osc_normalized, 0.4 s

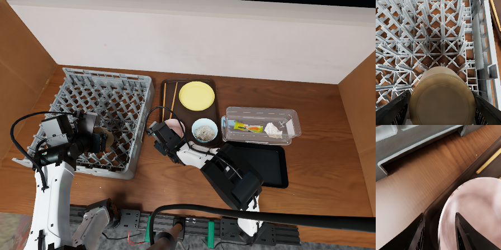R 339 113 45, 50 41 -76, 78 -61 18, 32. L 267 326 195, 62 3 -78, -5 -100 -8, 63. Camera 4 -24 849, 46 3 -89, 8 -100 1

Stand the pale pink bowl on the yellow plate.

[-0.017, 0.012, 0.000, -0.001, -0.007, 0.000, 1.00, 0.000, 0.000, 0.000, 0.000, 0.000, 0.000, -0.14]
